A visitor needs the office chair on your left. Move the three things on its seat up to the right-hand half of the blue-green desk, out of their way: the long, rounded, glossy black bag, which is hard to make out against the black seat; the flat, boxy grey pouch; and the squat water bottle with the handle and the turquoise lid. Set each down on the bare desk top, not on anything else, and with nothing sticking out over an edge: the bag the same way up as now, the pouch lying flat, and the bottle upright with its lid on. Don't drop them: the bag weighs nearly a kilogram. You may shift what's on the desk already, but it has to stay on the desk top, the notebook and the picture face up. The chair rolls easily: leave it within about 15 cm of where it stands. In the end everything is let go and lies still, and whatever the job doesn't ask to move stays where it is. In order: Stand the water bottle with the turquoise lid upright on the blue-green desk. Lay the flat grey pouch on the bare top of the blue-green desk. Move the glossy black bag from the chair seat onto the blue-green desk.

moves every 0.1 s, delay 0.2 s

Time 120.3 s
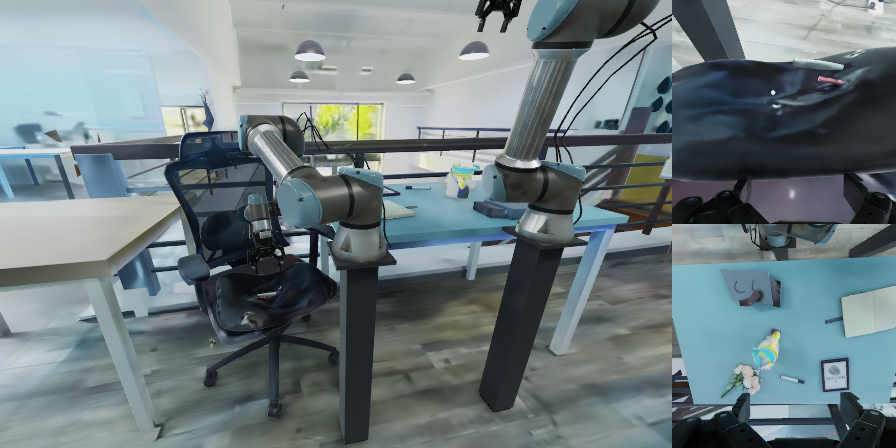C520 R640423536497596529402503481087 L433641486516591462408500461088

L495476509502503502500
L496475506504506503500
L497475503505509504500
L500478497506513505500
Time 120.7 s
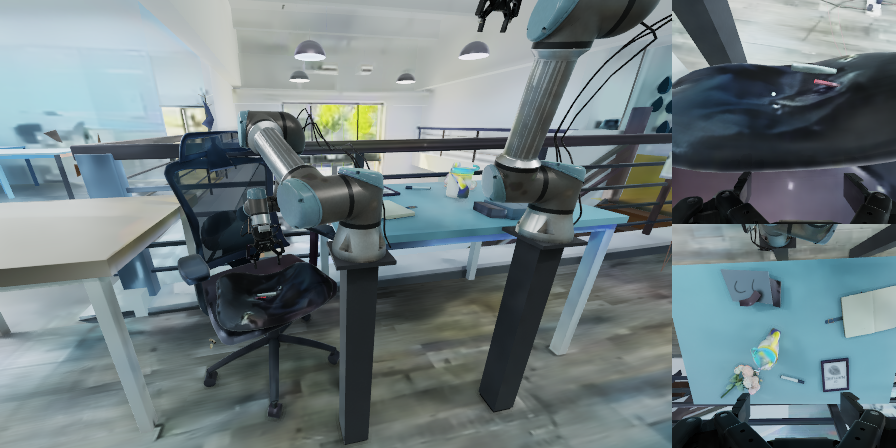C520 R640423536497596529402503481087 L432636488515591463408500462088

L502480492507516506500
L503483489508517506500
L504486486508518507500
L504489483508517506500
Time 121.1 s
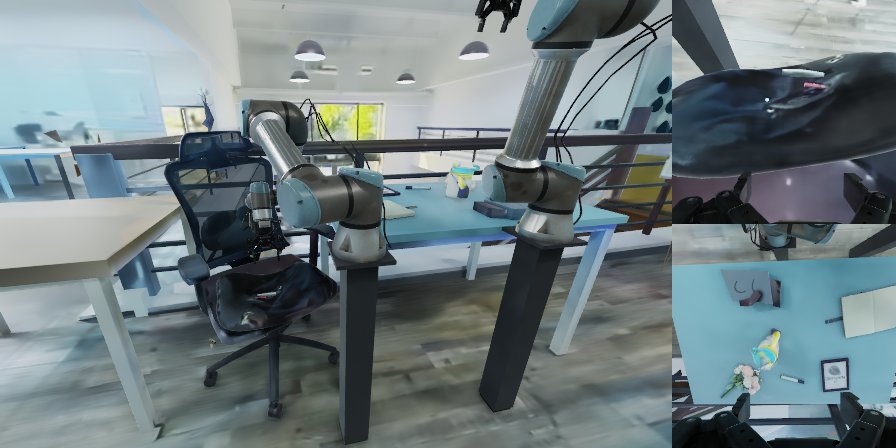C520 R640423536497596529402503481087 L432631488509593465404498471088

L505491482508517506500
L504493484506514505500
L504495484508517506500
L503496484509521508500
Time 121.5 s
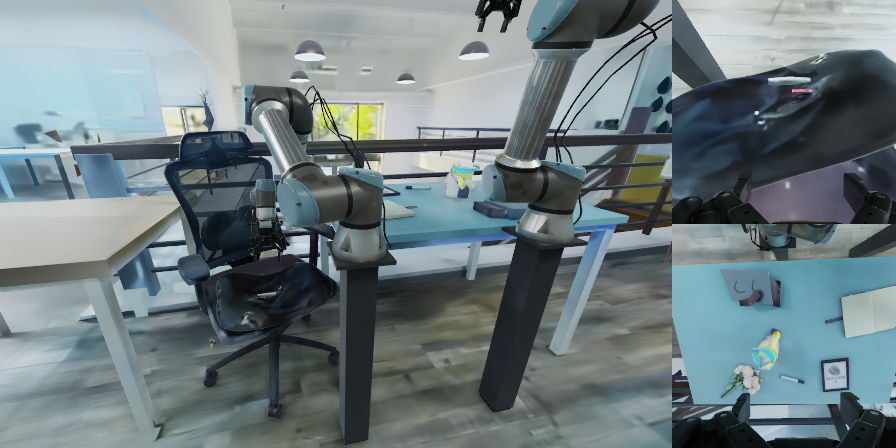C520 R640423536497596529402503481087 L433628483499596471401495484088

L503497482510523508500
L504498481510524509500
L504498482510522508500
L504499481509521508500
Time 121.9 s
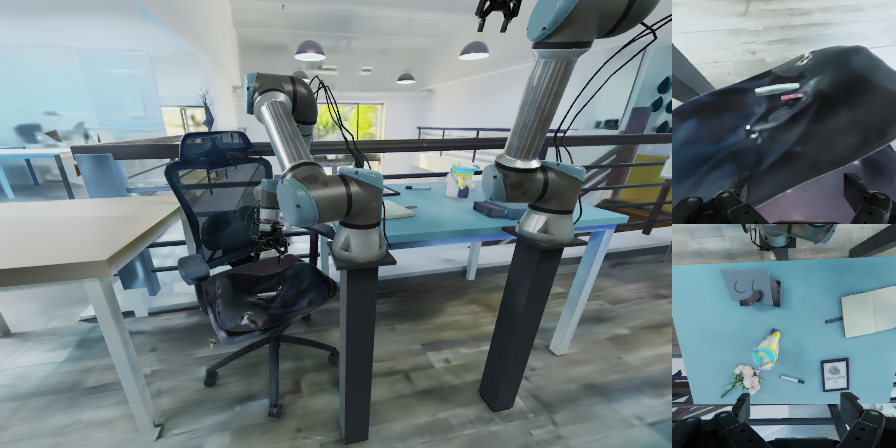C520 R640423536497596529402503481087 L434627479490597478401490499088

L504499481509520507500
L503500481509520507500
L504500480509520507500
L504500480509520507500
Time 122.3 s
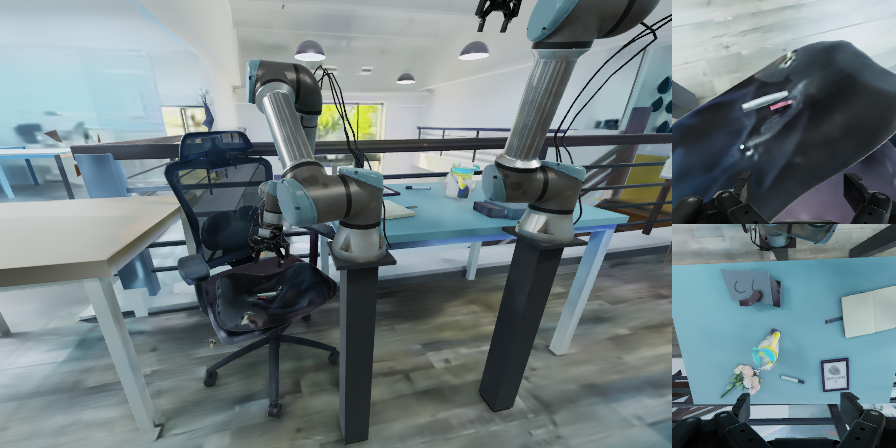C520 R640423536497596529402503481087 L435627474481597488403483516088

L504499480509520507500
L504499480509520507500
L504499479509520507500
L504500480509520507500
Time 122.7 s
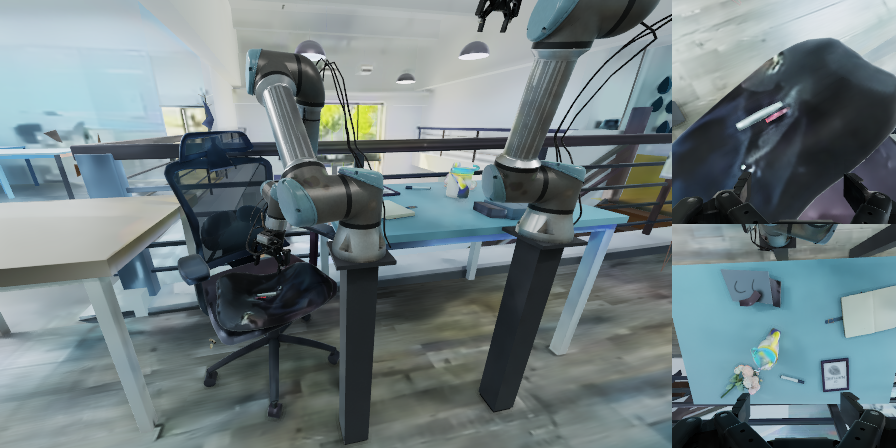C520 R640423536497596529402503481087 L436628469474597499408476530088

L504500480509520507500
L504500480509520508500
L504499480509520508500
L504499480509520508500
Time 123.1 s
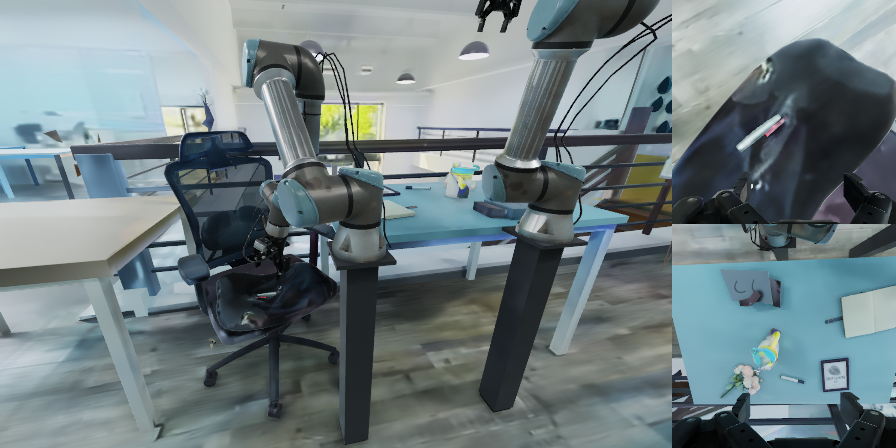C520 R640423536497596529402503481087 L437628463470595511415468543088

L504499480509520508500
L504500481509520507500
L504501481509521508500
L505501481509522508500
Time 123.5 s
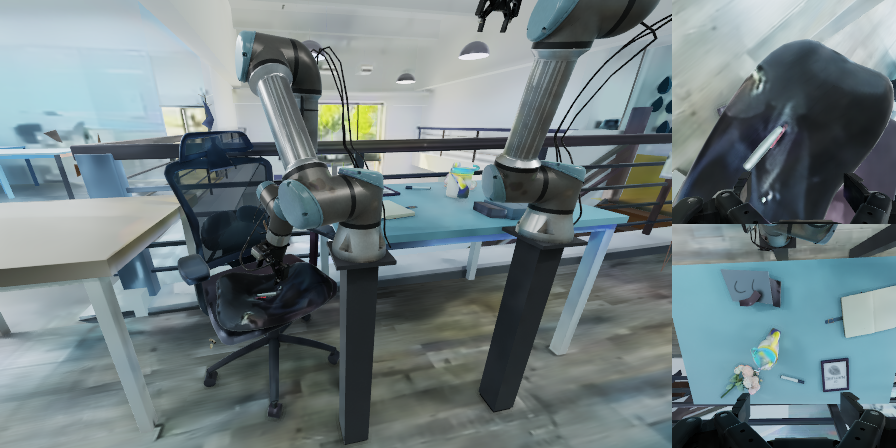C520 R640423536497596529402503481087 L438628458467592523426460554088

L504501483508519507500
L504502483509521508500
L504503482510522508500
L504503485509519507500
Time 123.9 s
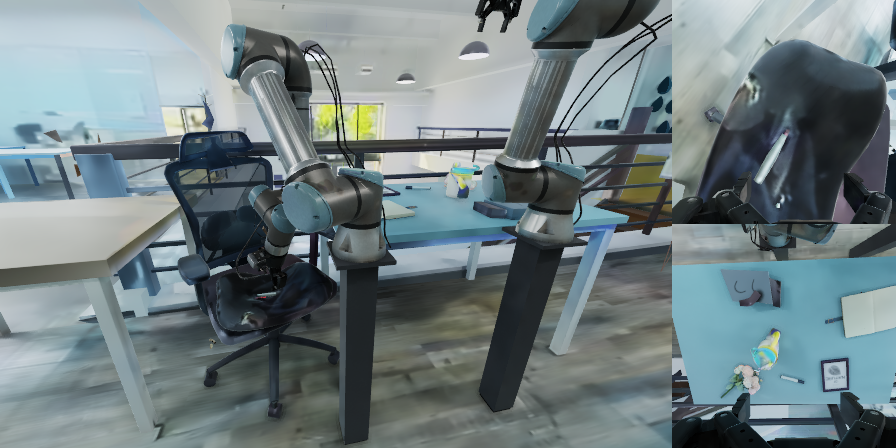C520 R640423536497596529402503481087 L440629453467588535438452562088

L503505484510513509500
L503506484511507510500
L502507483512502511500
L503507483512500510500
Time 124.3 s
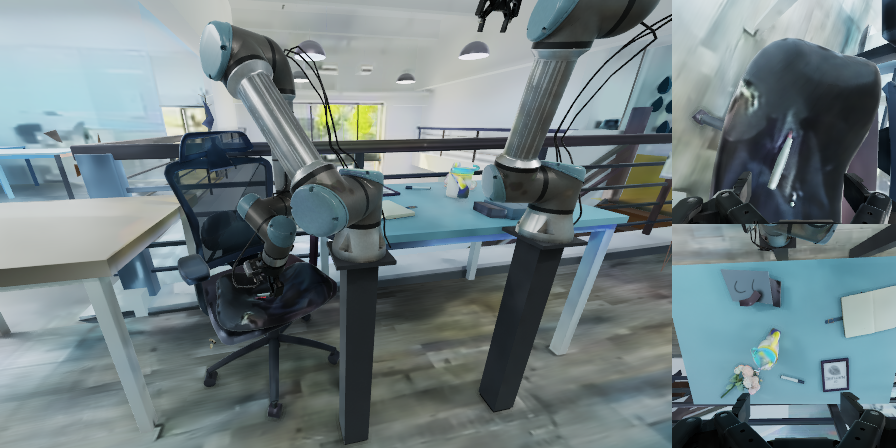C520 R640423536497596529402503481087 L441630449468582547451443566088

L503508482513499510500
L503509482513498511500
L503510482514497511500
L503509485512497510500
